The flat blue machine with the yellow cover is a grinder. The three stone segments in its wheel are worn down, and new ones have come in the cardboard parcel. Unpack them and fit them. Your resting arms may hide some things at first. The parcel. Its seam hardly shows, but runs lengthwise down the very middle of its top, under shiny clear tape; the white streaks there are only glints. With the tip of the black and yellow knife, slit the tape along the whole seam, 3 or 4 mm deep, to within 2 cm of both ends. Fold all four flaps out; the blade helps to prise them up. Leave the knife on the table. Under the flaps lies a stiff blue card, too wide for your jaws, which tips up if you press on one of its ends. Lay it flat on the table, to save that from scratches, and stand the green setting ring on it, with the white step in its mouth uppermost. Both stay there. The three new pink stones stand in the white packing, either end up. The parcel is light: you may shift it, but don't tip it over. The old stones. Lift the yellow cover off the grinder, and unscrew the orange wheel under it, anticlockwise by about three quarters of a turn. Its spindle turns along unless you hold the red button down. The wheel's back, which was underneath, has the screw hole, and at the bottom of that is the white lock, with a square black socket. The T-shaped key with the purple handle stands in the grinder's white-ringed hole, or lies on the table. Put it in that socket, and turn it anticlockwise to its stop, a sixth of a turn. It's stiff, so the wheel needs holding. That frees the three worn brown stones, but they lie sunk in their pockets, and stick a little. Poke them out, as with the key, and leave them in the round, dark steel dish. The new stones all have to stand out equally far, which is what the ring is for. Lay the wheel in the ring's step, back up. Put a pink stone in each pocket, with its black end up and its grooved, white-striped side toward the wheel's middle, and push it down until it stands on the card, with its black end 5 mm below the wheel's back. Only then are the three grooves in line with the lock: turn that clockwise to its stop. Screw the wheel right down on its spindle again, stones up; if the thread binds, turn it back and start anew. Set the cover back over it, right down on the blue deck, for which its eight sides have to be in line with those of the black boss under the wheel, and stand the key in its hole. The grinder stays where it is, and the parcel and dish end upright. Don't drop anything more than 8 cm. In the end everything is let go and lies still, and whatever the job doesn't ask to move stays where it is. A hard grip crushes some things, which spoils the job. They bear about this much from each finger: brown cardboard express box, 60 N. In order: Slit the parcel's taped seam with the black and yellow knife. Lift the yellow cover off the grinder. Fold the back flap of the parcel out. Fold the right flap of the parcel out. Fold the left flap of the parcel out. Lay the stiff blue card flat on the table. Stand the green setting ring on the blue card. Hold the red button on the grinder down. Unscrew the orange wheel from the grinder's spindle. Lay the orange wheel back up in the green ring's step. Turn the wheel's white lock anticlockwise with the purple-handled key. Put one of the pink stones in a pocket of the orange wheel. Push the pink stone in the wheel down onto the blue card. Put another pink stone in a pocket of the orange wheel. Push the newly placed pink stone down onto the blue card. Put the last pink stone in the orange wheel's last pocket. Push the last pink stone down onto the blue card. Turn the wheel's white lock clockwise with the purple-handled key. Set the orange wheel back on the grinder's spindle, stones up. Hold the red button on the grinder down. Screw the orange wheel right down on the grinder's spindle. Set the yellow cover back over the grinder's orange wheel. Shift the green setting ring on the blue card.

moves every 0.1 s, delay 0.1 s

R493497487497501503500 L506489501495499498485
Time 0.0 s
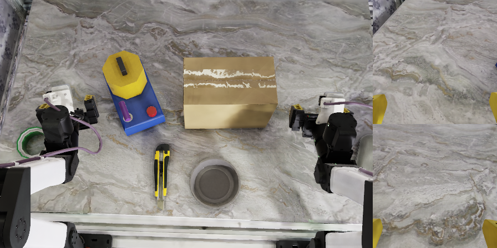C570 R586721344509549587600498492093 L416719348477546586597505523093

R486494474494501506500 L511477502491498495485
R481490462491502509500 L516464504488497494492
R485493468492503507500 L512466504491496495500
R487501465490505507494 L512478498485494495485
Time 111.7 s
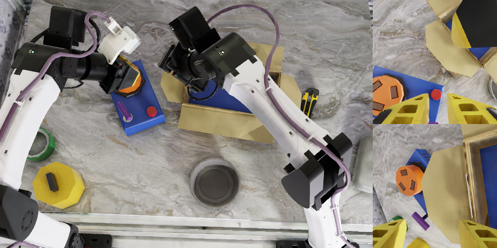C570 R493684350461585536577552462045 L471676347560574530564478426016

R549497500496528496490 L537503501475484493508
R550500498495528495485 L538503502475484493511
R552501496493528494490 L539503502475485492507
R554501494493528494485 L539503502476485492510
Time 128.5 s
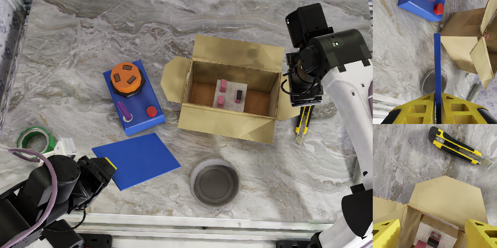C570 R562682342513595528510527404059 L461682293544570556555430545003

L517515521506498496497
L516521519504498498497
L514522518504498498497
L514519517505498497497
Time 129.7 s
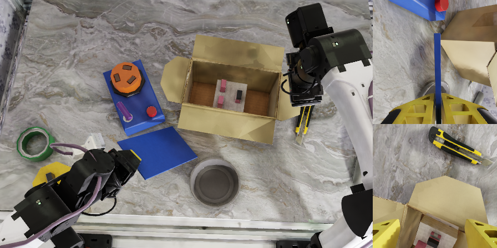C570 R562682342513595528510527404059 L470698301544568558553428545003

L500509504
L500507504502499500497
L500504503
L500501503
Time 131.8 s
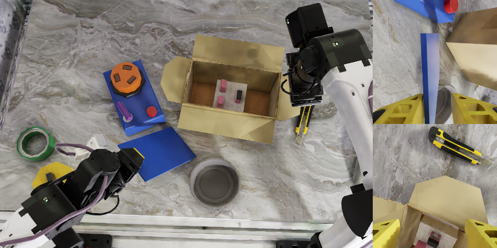C570 R562682342513595528510527404060 L469702302541572557555431547023

L488520487489504505505
L488525486489505506507
L489528484488506506505
L491530484488506505505
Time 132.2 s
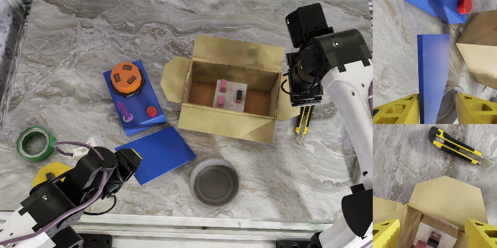C570 R562682342513595528510527404060 L467705301539576553558435550032

L493528486489505504500
L494528487490505504500
L495526489491505503500
L496524491491505502500
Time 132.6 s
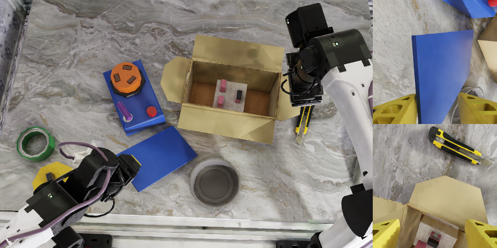C570 R562682342513595528510527404060 L464714298536582545562443553035

L497522493492505501500
L498523492492505502500
L497525491491505502500
L498518492493504501500
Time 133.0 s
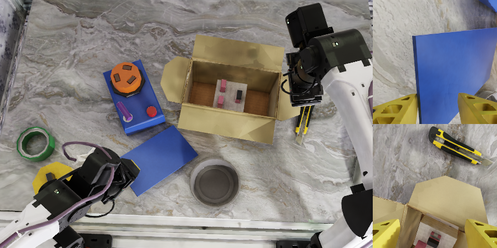C570 R562682342513595528510527404060 L462721296533586539566450556035

L500509495495503499500
L499502493497503498500
L496499492498502498500
L493499489498502499500
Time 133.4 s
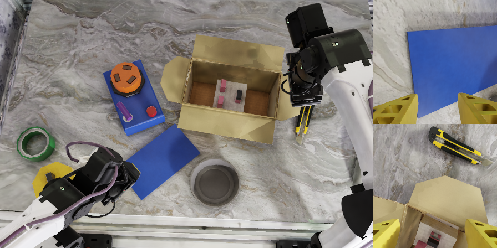C570 R562682342513595528510527404060 L461725295532588535568453557035

L491500487497502499500
L492503486495502500500
L492506486493502501500
L492491482491502503500
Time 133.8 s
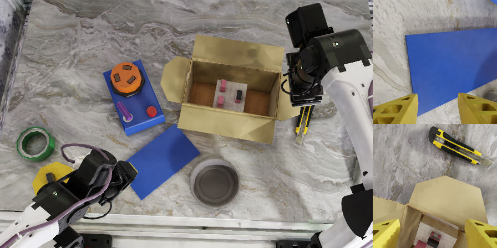C570 R562682342513595528510527404060 L461723296534586539566449555035

L490474479489502504500
L486463487490503503500
L482460497493504502500
L470481501491506504500
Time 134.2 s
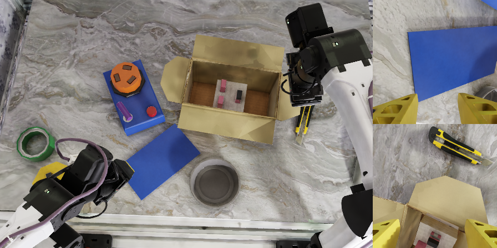C570 R562682342513595528510527404060 L458715296532587537567452557035

L464498501488510506500
L466505502488513505500
L471501505488517505500
L474493510490519504500
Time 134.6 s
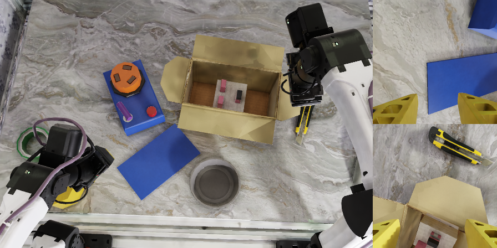C570 R562682342513595528510527404060 L445714301524592531569462561035

L477488512492518503500
L476488514493517503500
L476490514492516504500
L474490516492515504500
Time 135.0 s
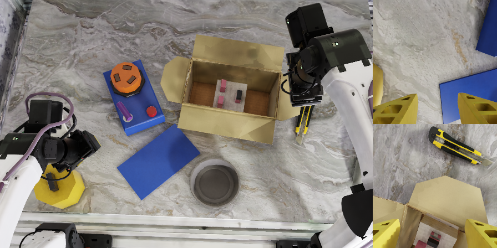C570 R562682342513595528510527404060 L436713310520595523579470554035

L481491509493512503500
L477497505493511503500
L472504502491511505500
L463508505490511507500
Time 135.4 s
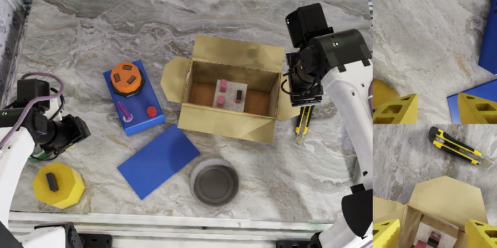C570 R562682342513595528510527404060 L428711318517597519585476546035

L461513504489511507500
L462514500490511507500
L465514497490511506500
L473510496492509505500
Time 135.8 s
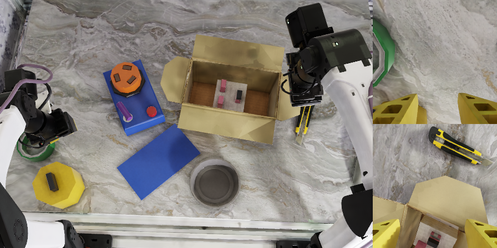C570 R562682342513595528510527404060 L417717322510599511590486541035

L477506499493508504500
L480504500494508504500
L480504500495507503500
L482503498495505503500
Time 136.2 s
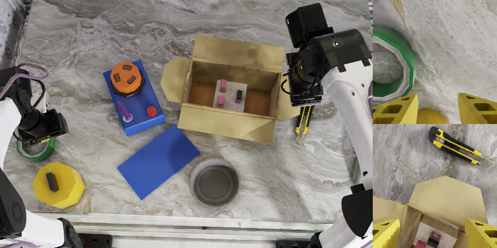C570 R562682342513595528510527404060 L410720323504600506594494534035

L485502497495504502500
L487501498495504502500
L488501498495503501500
L488502497495503501500
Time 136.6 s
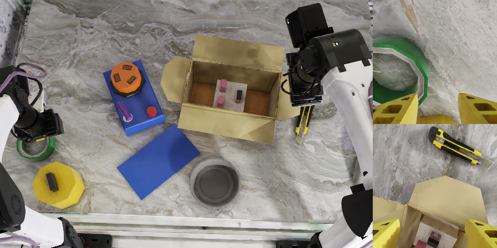C570 R562682342513595528510527404060 L406722323500600504595499530035

L488502497495502500500
L491501496496502500500
L493499496496501499500
L496498496496500499500
